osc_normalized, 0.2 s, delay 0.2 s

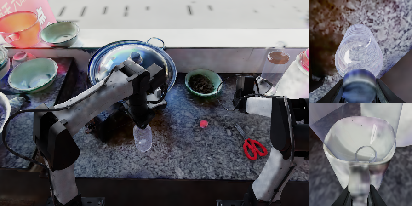R 450 -432 90, 53 -67 -51, -79 -62 -1, 19. L 255 74 181, 0 -1 -100, -79 -62 1, 34. Camera -116 9 791, 60 2 -80, 2 -100 -1

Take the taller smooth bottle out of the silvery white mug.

[0.000, -0.006, 0.001, 0.059, 0.052, -0.008, 0.71, 0.000, 0.000, 0.000, 0.000, 0.000, 0.000, 0.50]
